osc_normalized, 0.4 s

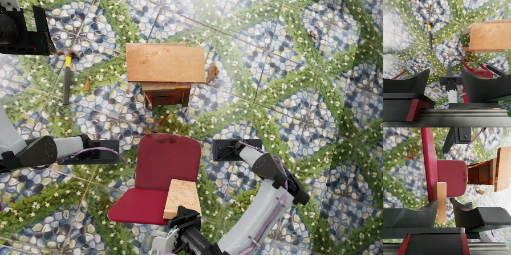R -206 -27 215, 31 53 -79, 95 -14 28, 41. L 269 353 324, 47 1 -88, 0 -100 -1, 87. Camera 3 23 865, 11 -14 -98, -1 -99 14

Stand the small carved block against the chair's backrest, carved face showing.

[0.000, -0.002, -0.002, -0.001, 0.000, -0.008, 0.07, 0.000, 0.000, 0.000, 0.000, 0.000, 0.000, -1.00]
